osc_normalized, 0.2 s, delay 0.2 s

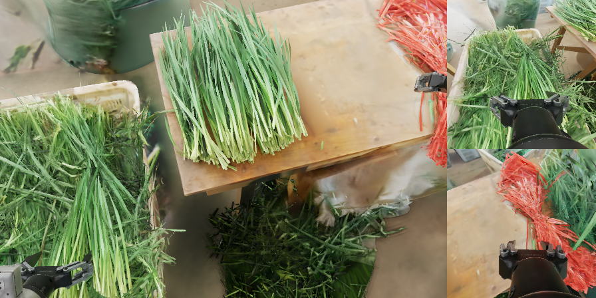R 718 -304 53, 43 -6 -90, -16 -99 0, 69. L 287 446 -20, 61 8 -79, 14 -99 0, 103. Camera 171 106 820, 42 5 -91, 12 -99 0

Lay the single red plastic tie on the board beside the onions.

[-0.003, -0.002, 0.004, 0.000, 0.000, 0.000, -0.35, 0.000, 0.000, 0.000, 0.000, 0.000, 0.000, -1.00]
